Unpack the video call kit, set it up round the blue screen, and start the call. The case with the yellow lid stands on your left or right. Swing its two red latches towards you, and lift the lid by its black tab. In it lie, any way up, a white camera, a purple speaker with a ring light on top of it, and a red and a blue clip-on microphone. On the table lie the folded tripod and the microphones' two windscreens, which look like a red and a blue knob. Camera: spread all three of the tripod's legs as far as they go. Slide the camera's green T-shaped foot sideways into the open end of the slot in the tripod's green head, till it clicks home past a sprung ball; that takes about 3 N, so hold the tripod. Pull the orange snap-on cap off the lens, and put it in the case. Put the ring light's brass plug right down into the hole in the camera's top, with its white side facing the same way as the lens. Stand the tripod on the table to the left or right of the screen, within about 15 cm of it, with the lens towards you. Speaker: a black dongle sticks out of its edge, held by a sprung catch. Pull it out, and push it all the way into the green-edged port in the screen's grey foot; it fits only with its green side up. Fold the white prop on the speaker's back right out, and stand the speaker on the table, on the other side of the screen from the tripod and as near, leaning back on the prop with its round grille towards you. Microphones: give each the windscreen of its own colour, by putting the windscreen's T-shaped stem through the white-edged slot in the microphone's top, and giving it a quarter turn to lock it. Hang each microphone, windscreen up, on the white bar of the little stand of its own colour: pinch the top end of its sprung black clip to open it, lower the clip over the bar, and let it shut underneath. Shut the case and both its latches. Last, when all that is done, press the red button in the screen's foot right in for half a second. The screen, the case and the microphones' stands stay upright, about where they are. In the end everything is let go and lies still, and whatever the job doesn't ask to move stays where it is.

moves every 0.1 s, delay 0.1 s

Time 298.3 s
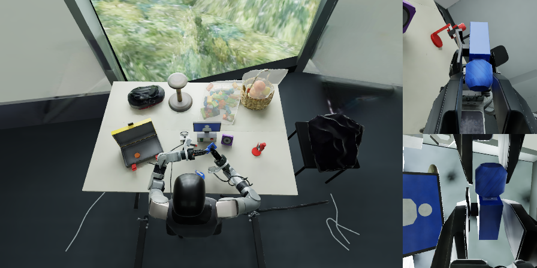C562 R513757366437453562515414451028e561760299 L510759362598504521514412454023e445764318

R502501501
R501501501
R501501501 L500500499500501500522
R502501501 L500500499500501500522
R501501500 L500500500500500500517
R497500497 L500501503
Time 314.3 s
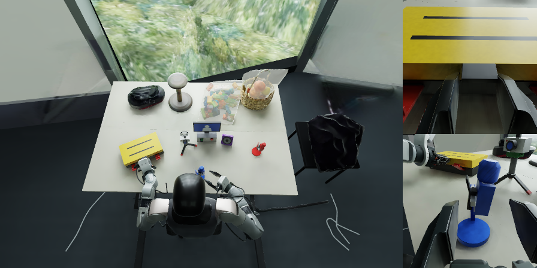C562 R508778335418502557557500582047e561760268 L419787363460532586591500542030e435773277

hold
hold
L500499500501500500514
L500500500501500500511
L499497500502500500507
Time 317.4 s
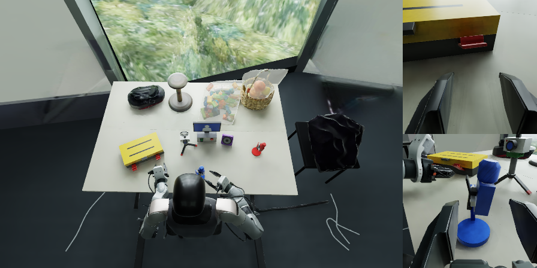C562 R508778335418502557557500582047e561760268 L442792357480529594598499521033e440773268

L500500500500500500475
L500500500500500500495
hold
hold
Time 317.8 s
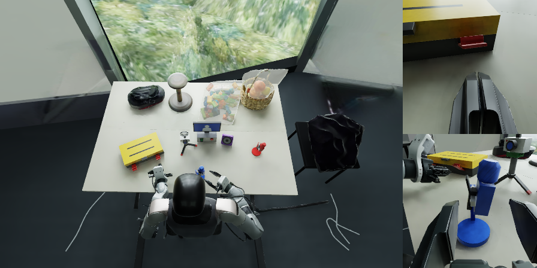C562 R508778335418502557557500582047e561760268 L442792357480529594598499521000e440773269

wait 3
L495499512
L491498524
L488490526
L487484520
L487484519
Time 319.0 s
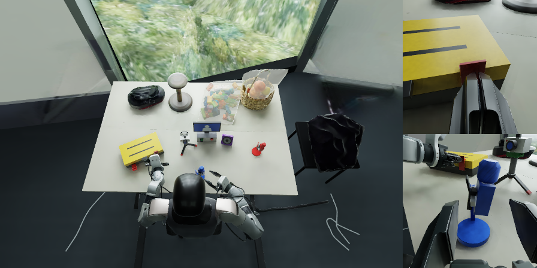C562 R508778335418502557557500582047e561760268 L437785370480529594598500521000e436774282

L497499501
L497498501
L497498501
L498498501
L499498501
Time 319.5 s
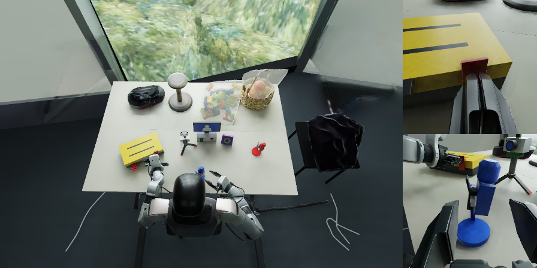C562 R508778335418502557557500582047e561760268 L437785370481529594598499520000e436774282

L499498501
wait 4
L497502485500498500500
L494505469500496500500
L479508458501494500500
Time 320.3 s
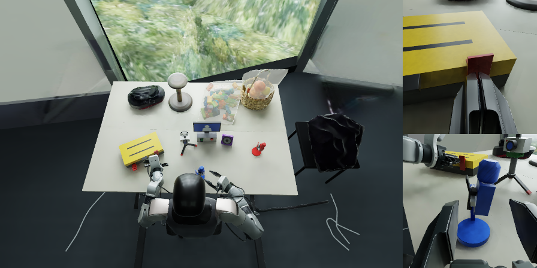C562 R508778335418502557557500582047e561760268 L436786367479531593597499523000e436773279

L465507458503492501500
L455507459503491501500
L452508459503490501500
L453510466502490501500
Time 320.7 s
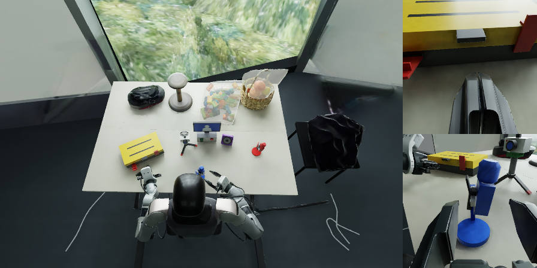C562 R508778335418502557557500582047e561760268 L423790352469530590595500533000e436769265

L454510473501491500500
L466503494500494500500
L477498509499497499500
L486488517
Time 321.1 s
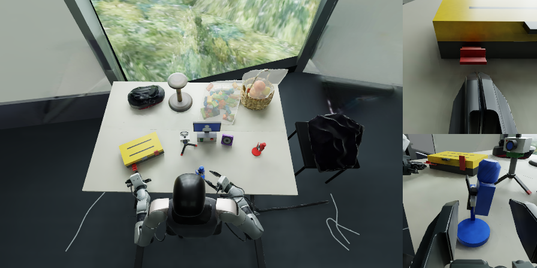C562 R508778335418502557557500582047e561760268 L409792347461527588591500541000e436767261

L488482514
L489484515
L489488519
L492497511
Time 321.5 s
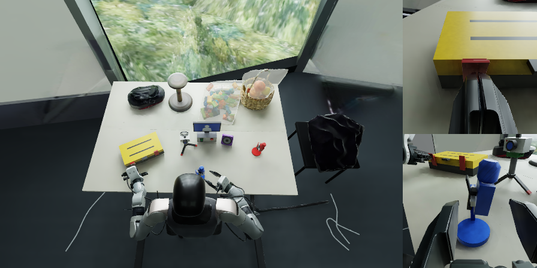C562 R508778335418502557557500582047e561760268 L405785354461528588591499541000e431767267

L494504501
L497504497
L498503497
L498502497
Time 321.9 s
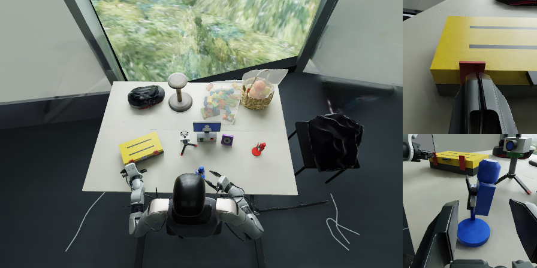C562 R508778335418502557557500582047e561760268 L404784357461528588591499541000e429767270

L498502498
L498502498
L499501498
hold
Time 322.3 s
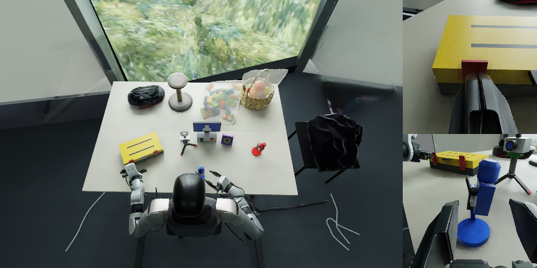C562 R508778335418502557557500582047e561760268 L404785356460529587591499542000e429767270

hold
hold
hold
R500500500500500500460 L505500492
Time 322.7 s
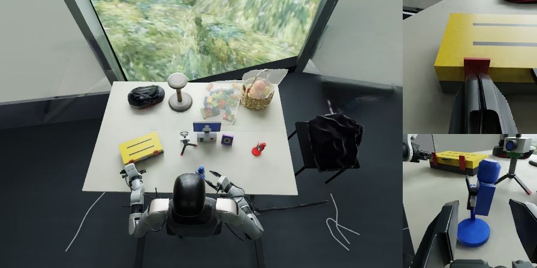C562 R508778335418502557557500582047e561760268 L403785356460529587591499542000e429766269

R500500500500500500460 L509500482
R512502511497507499467 L508498486
R523504522495514498487 L504495496
R534508544490528496500 L500496501
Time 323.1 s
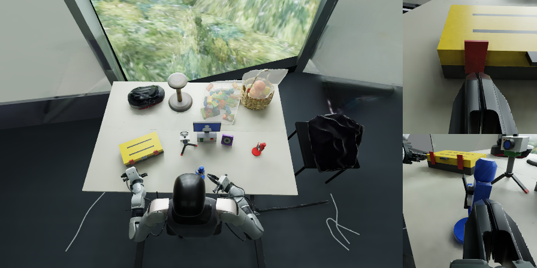C562 R510778337420504560560501580000e561760269 L406786351461531587591499541000e431766265

R537510560488537494500
R528513572485543493500
R517516575484545493500
R499521572483542492500
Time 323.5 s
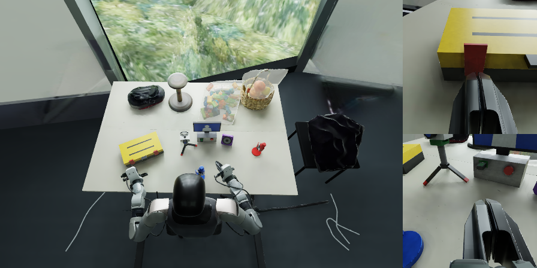C562 R522781359455517587589505545000e558764276 L406785351461530587591499541000e431766265

R488526568482539492500
R486528554485528492500
R489528540488518493500
R499519521494509493500
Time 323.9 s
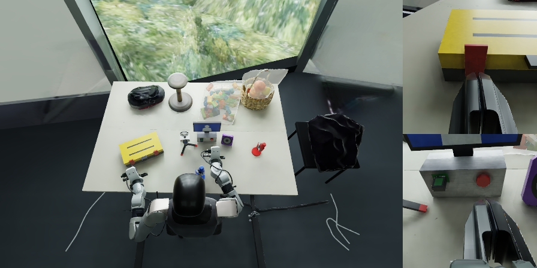C562 R517786382494534594600505505000e543773298 L406785351460529587591499542000e431766265

R499508509498503496500
R500500503
R497495503
R497495503
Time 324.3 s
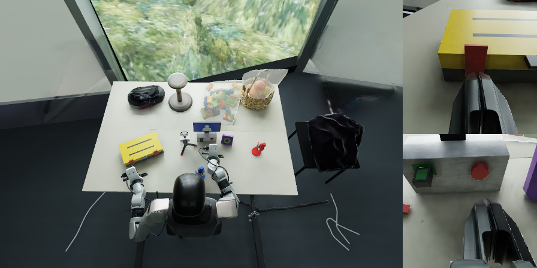C562 R517791385500539592600501499000e539772302 L406785351460529587591499542000e431766265

R497494503
R497495502
R498496502
R498498501
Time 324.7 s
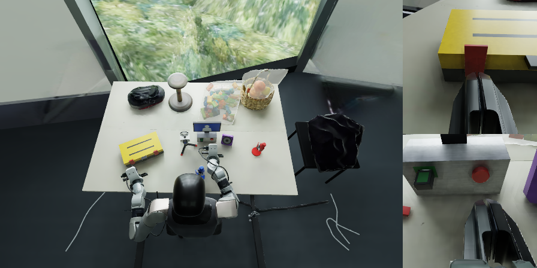C562 R517791386500538592600500499000e539772303 L406785351460529587591499542000e431766265

R499498501
hold
hold
R500500510
R499499520
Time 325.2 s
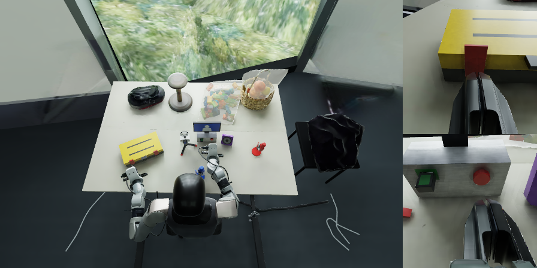C562 R517790387500538593600500500000e538772304 L406785351460529587591499542000e431766265

R501501523
R503503519
R504503514
R503502511
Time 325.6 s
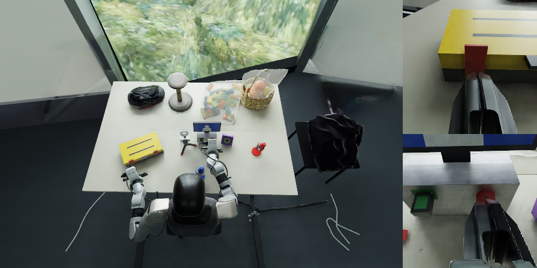C562 R516789394500538593600500500000e536769309 L406785351460529587591499542000e431766265

R502501507
R502500504
R501499502
R501498501
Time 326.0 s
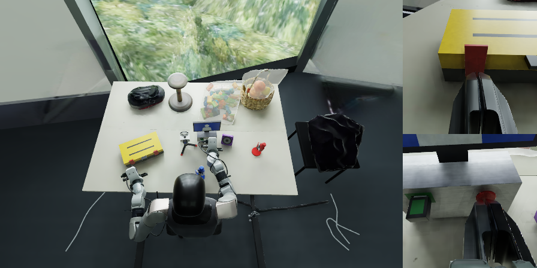C562 R516790396500539592600500500000e536769311 L406785351460529587591499542000e431766265

R501498501
R501497501
R501498501
R501498501
R501498501
hold
R501498501
hold
R501499491
R500499481
R499501474
R497503471
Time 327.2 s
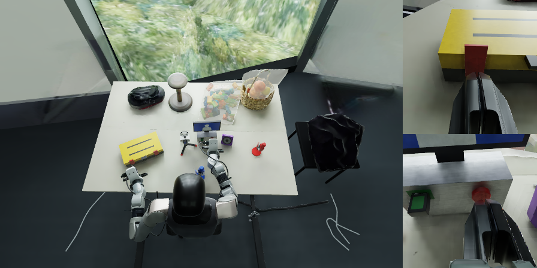C562 R517789392501537593600501499000e537770308 L406785351460529587591499542000e431765265

R503496472499497501500 L511494501500507500500
R509488473499496501500 L523488503499515500500
R518478466498493501500 L540478505499526500500
R523471458498490501500 L551473506498533499500
